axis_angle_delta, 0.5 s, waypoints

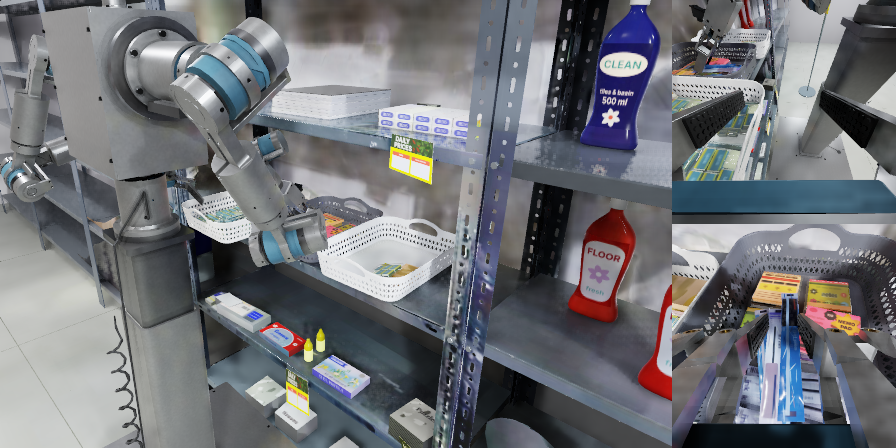R 494 26 51, 70 17 -70, 23 -97 -2, 38. L 202 219 112, 11 -89 -45, -99 -12 0, 93. Camera -352 -954 551, 65 67 -37, 72 -69 1

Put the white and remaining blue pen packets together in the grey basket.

right position: 0.0 0.7 -0.6; rotation: -0.57 -0.24 0.78 1.2; gripper: 3.1
left position: -0.1 -0.1 -0.1; rotation: -0.39 -0.02 -0.92 0.2; gripper: 9.3
